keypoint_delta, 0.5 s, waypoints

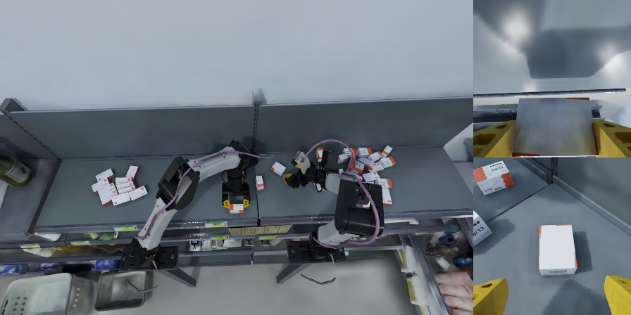R 217 895 501, -65 56 51, 62 0 78, 70. L -11 902 351, 4 85 -53, 100 -2 3, 52. Camera 953, -1 84 54, 100 1 0

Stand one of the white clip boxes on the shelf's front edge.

R500501499503499505497499497 L496516501456498493536494495
